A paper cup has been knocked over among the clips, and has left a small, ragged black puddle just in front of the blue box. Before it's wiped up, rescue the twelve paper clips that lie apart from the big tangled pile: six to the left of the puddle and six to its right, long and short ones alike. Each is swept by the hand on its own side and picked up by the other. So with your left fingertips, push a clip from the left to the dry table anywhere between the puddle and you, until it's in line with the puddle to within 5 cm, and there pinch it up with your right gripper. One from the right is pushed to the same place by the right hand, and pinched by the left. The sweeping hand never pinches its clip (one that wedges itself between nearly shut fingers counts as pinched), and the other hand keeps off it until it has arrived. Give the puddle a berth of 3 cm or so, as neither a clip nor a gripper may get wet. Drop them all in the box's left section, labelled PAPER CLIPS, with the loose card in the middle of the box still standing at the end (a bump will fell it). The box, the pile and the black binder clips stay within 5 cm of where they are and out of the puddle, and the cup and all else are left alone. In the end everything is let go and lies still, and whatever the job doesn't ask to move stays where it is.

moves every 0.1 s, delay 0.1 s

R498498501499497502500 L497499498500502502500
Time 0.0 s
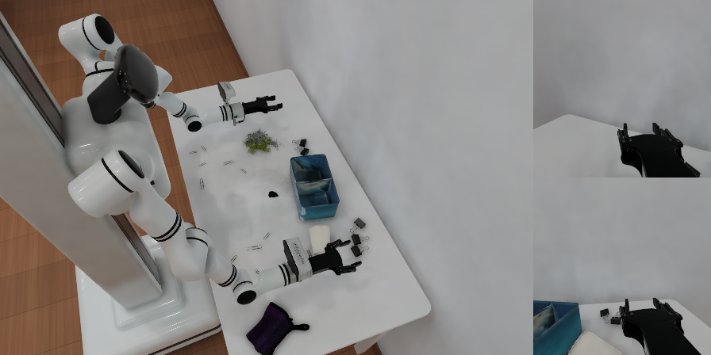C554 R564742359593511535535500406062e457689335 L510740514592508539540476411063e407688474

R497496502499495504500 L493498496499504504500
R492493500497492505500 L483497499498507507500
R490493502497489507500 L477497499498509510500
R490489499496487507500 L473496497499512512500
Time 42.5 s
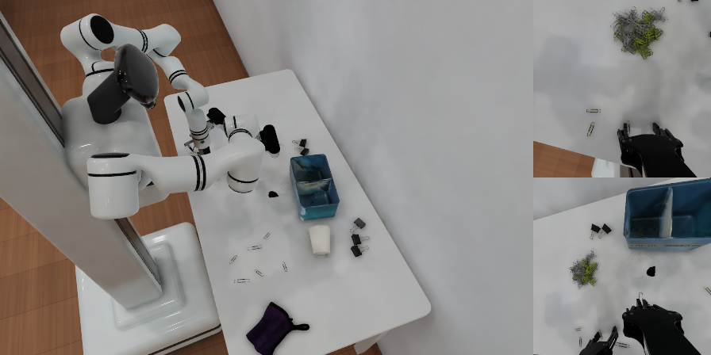C554 R486752432504597522530520407008e489651365 L447769450503600496562495422063e417668495

R526485515506498495493 L517499475
R528486513505498494493 L517499474
R529486511504498494493 L516499474
R529487509503498494493 L516499475
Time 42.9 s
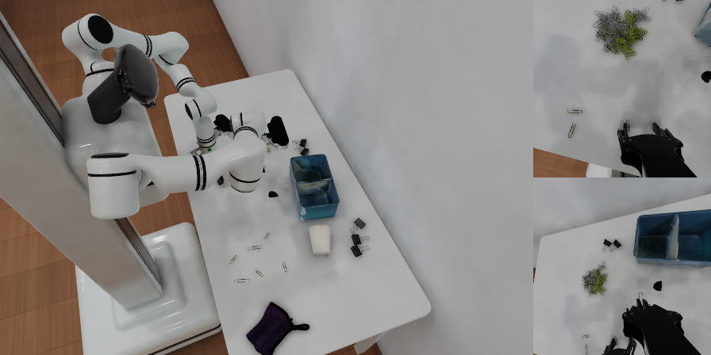C554 R496746438509595530535525410008e490649363 L454769442504600496562495422063e424670488

R530487508503498494493 L516499475
R530489505503498494493 L516499474
R531490503503498494493e502501493 L516500474
R532492499502498493493e502502492 L515500475
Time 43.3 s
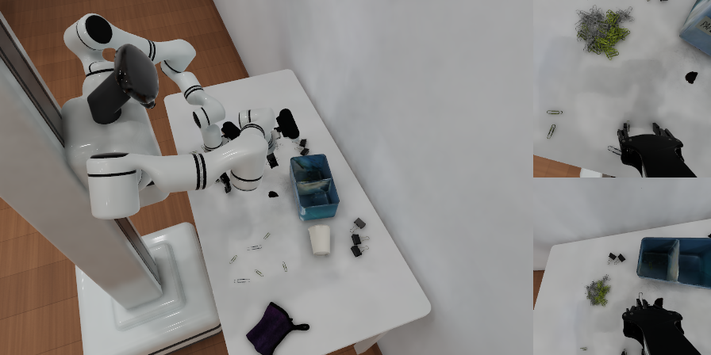C554 R508741442516592536542526413008e491647362 L462769432504600497563495422063e431671479

R532495494501499493493 L514499476
R532498494501499494493 L512499477
R534501495501499494493 L511499479
R532507496501499494493 L510500481e513493481
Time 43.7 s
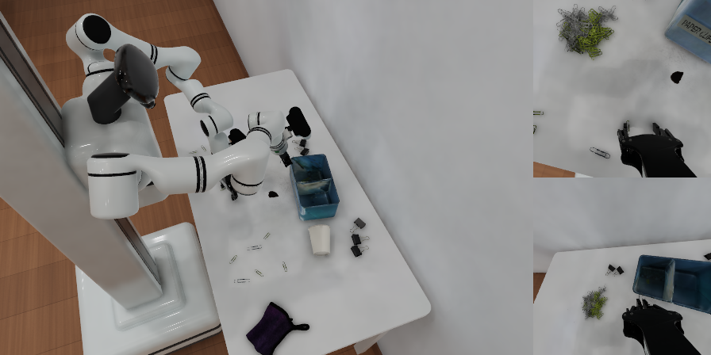C554 R521739441524590538547523415008e491648361 L468769425503600497563495422063e436671470

R529510498502498494493 L509500483e513491483
R526516498501499495493 L509499485
R526519498500500495493 L508499486
R519518500 L507499486
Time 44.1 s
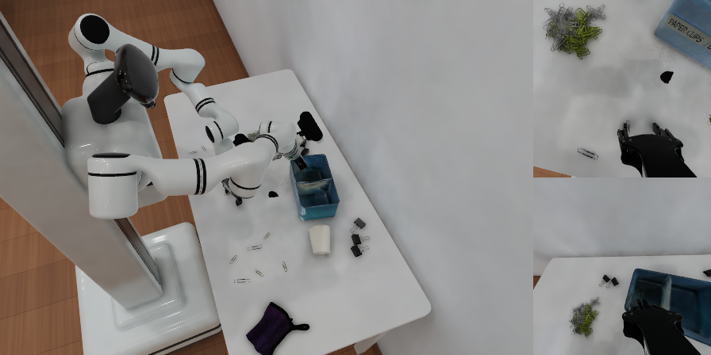C554 R533744441530587540551521416008e490652362 L471769420504600497562495422063e440668465

R513517501 L506499486
R507509501501501501527 L505500488e508492486
R501504501501501501527 L504500489e508491488
R494496500500500500515 L505499492
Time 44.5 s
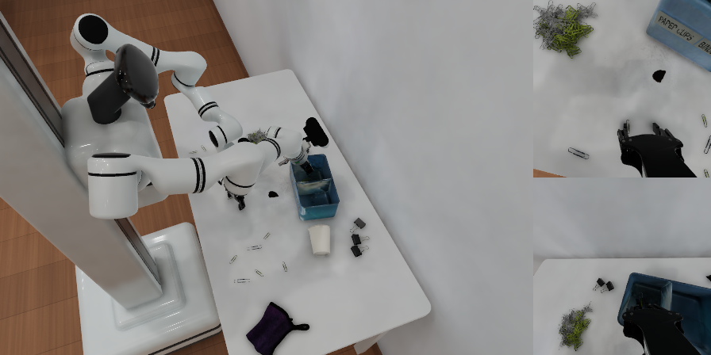C554 R536748441530587540550521416020e488655365 L474769417503600496562495422063e442667461

R489492498 L504499493
R482488496498497501500 L500495495
R479487493498497503500 L498491498
R476490492497497504500 L496486503500498501500
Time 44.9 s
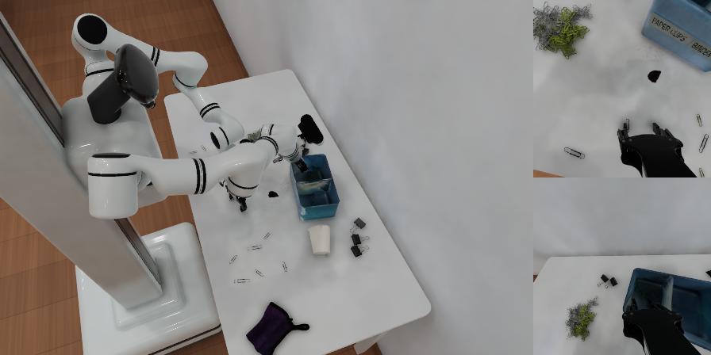C554 R530745441528587540551522417029e490652362 L475768415504600496562495422063e444665459

R475494490497497503500 L497484507500496501500e507485512
R474497491497497503500e503499489 L495485509500491500500e507485515
R474499491497497503500 L495485511501487499500
R473502490497498504500 L491488512501486500500
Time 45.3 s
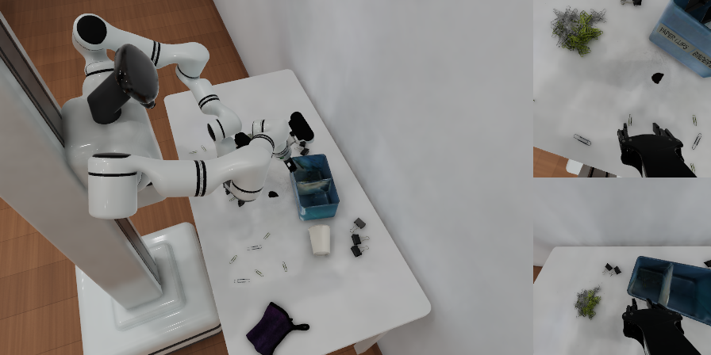C554 R518742437521591537553521418029e492650358 L472762417503600496572495430063e445661465

R472504490497497504500 L489491513501485501500
R473506489497497504500 L488493514500484500500
R474507489497497504500 L488494513500485500500
R474508489497497503500 L486496514500485500500
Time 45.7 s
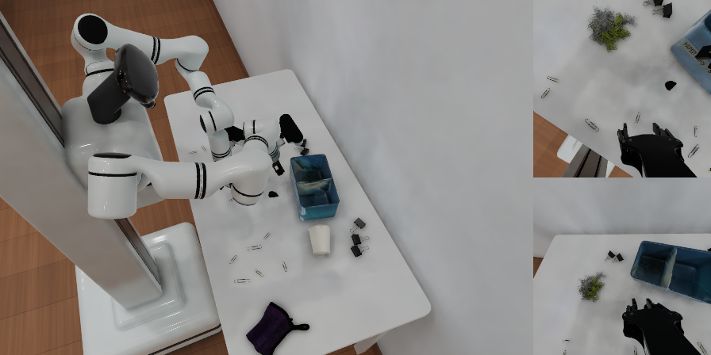C554 R507744434514593534555521419029e492650356 L467758422504600497585495448063e443661471

R473509490497498503500 L486497513501485500500
R473510490496497503500 L485499514501485500500
R473510490495497504500 L485499513500485500500
R472510491495497504500 L484500513500485501500
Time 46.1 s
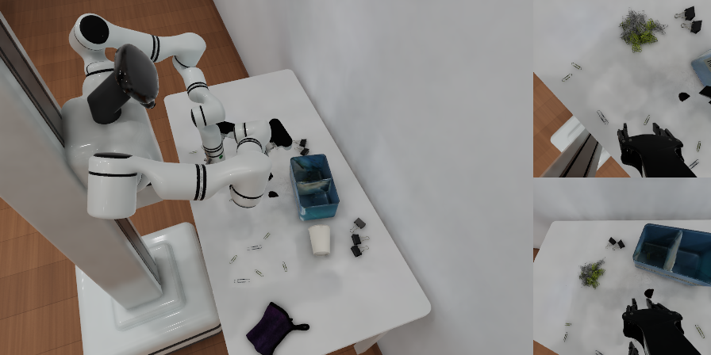C554 R498747430510595530557520420029e492651355 L462758426504600498594495466063e441662475

R472510491495497503500e496510504 L485500513500485500500e492502512
R471510491494497503500e495510507 L485500513501485500500
R471511491494498503500 L486499513501485500500
R472510492493498503500 L486499512500485500500
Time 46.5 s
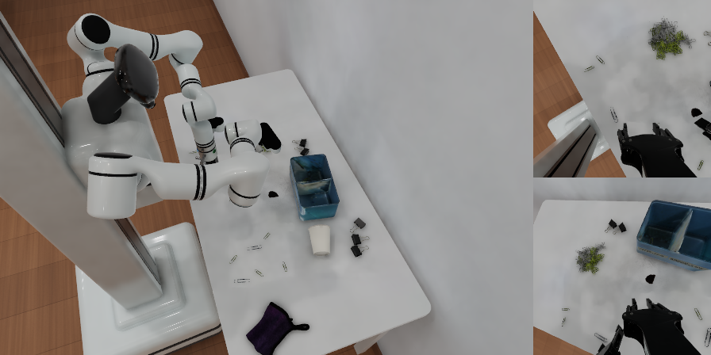C554 R487751426505597523558516420029e490654358 L455757431504600500599496488063e437664480

R473510492492497502500 L485500512500485500500
R483506495495498501500 L491500509500491500500
R485505495495498501500 L492500507500493500500
R485506494494499501500 L492500507500491500500
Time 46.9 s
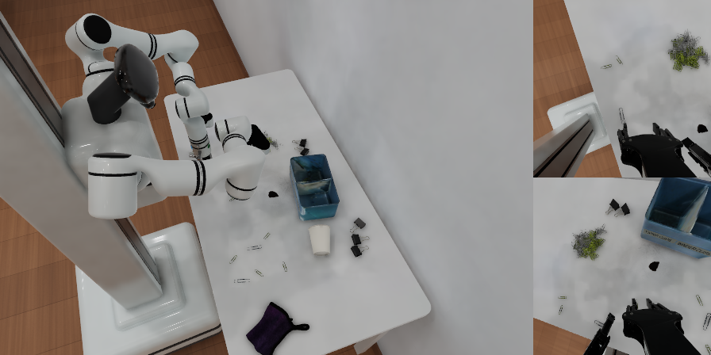C554 R478754424502599515560511421029e488655363 L451757434505600500600495505063e433666484

R484506495494499501500 L491500507501492500500
R489504496496499500500 L494500506501495500500
R492503496496499500500 L496500504500496500500
R492503496496499500500 L497500503500496500500
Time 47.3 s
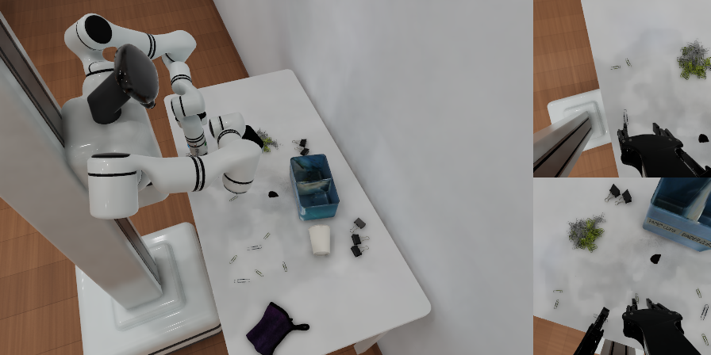C554 R473756422501600507561505421029e486656368 L448757436505600501599495515063e431667486

R492503497496499500500 L497500503500497500500
R493504497496499500500 L497500503500497500500
R494504497496499500500 L497500503500497500500
R493503497497499500500 L497500503501497500500
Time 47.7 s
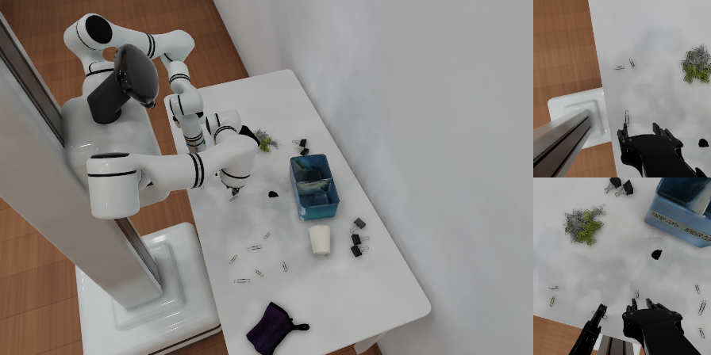C554 R470757421500600502562501421029e484656371 L447757437505600501598495520063e429667487

R495502497 L498500503
R498501498
hold
hold
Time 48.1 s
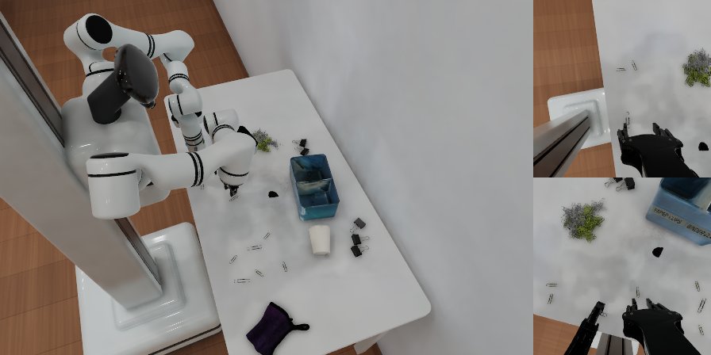C554 R469757420500600501562501422029e483657372 L446757438505600502598495521063e429668487

hold
R502508499499500500490 L500502499
R505515500499500500490 L500505499
R505522501500500500493 L500508499
R504526502 L500510498
R502524501 L500512498499501500500
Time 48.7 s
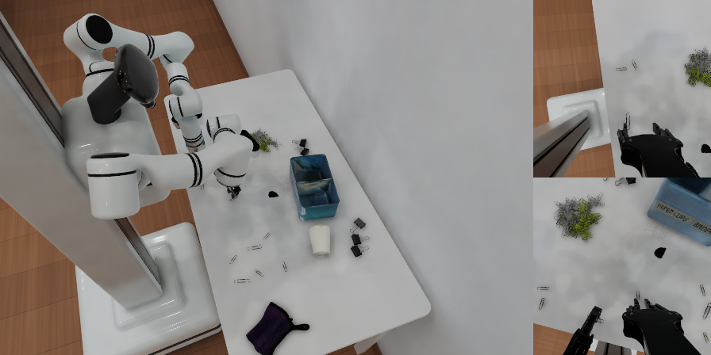C554 R471764421501600500563500422019e481659373 L446759438505600502598495521063e428668486

R500519501 L500513498
R499512500 L500513499
R500506500 L500513498
R501503500500500500494 L500511498
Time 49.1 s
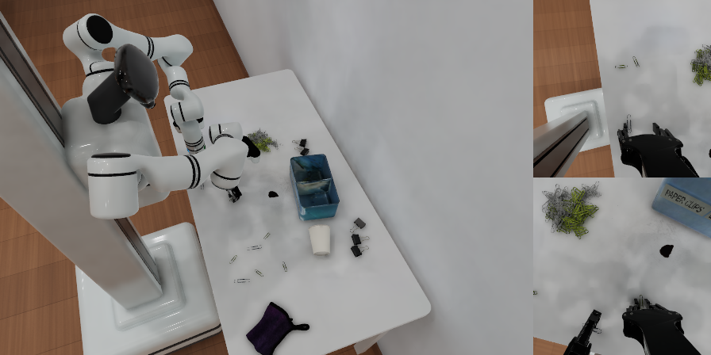C554 R471770421500600500563500422019e478663374 L446764438505600501598495521063e427670486

R501503500500500500494 L500510499
R501503500500500500491 L500508499e491509497
R500503500500500500494e500497503 L500506499e491510497
R501502499500501500490e501496502 L499504498
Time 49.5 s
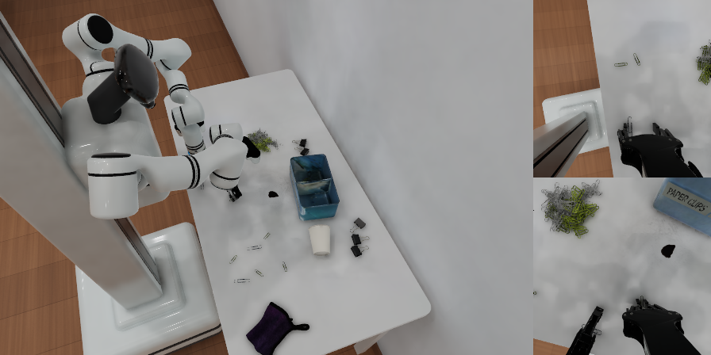C554 R471771421500600501563500422009e478663375 L446768438505600501598495520063e425673485

R502501498499501500494 L500503499
R502496497
R502492498
R501486501
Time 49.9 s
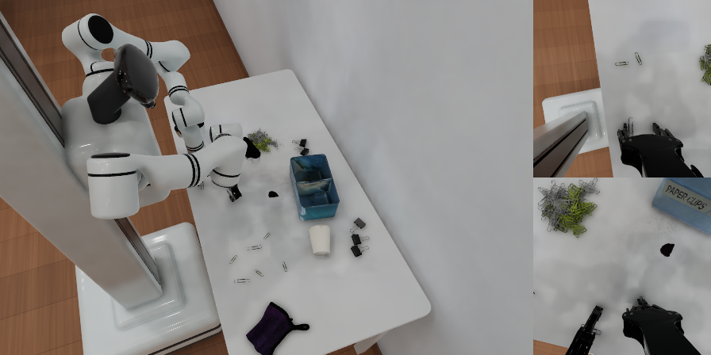C554 R471770420500600499562499422005e479662375 L446769438505600501598495521063e424674484

R501484502
R501486501 Le495505499
R501489501 Le494505499
R501491501
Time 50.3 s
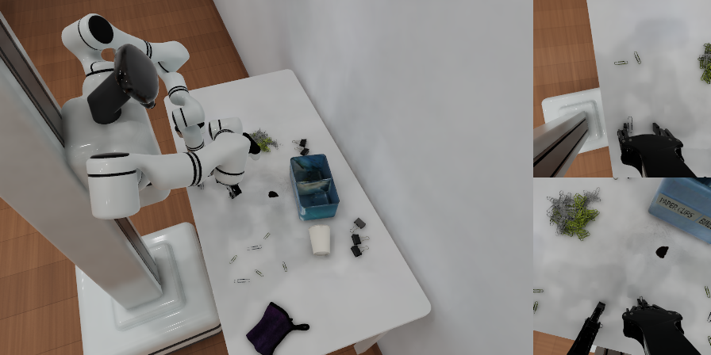C554 R471765420500600499562499422005e480659375 L446769437505600501598495520063e423675484

R500492501
R500492501
R500492501
R500491501
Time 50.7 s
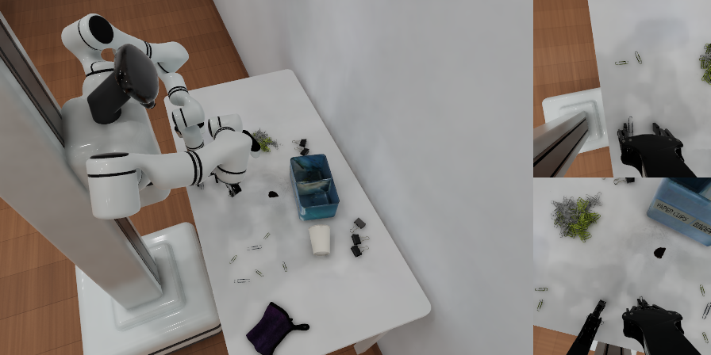C554 R471762420500600499562499422005e482657374 L446769437505600501598495521063e423675484

R500494501
R500498502
hold
hold
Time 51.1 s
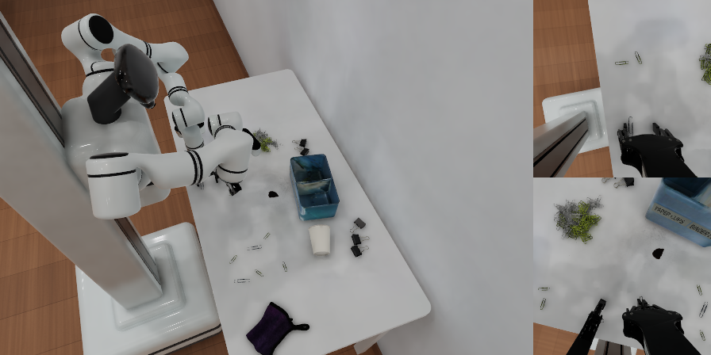C554 R471761420500600499562499422005e482656374 L446769437505600501598495521063e423675484

hold
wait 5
R505497504503500500496 L503500500500504500500
R509494507506500500496 L506500500500508500500
R517490511509500499496 L511499498500512500500
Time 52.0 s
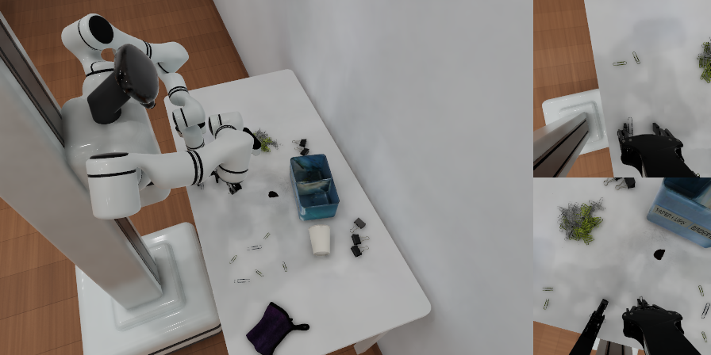C554 R472760422500600502562502422005e483656373 L447769437505600501599495516063e423675484

R522488513511500498496 L515499498500516500500
R524487514510500497496 L517499496500518500500
R524487513509501497496 L517499495500518500500
R523486515508501497496 L517499493500519499500
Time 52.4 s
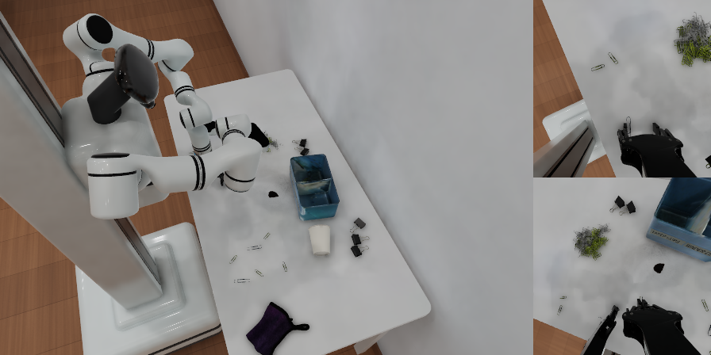C554 R480755429502598518563512423005e487654366 L453769436504600500599496489063e429671482

R524487514507500497496 L516499492500519499500
R524487514506500497496 L514500490500519500500
R525487513506501496496 L514500489500519500500
R525487512505501496496 L513500487499520500500e509497489
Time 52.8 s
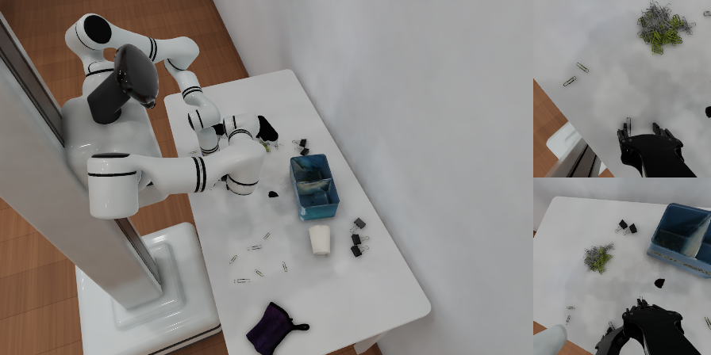C554 R489749435506596527563517424005e489652363 L459769433505600499592495462063e434668479

R526487512504501496496 L512500487499520500500e509497488
R527488511504501496496 L512500486500514500500
R527488510504501495496 L513499485500509500500
R528489506503501495496 L514499483499505500500
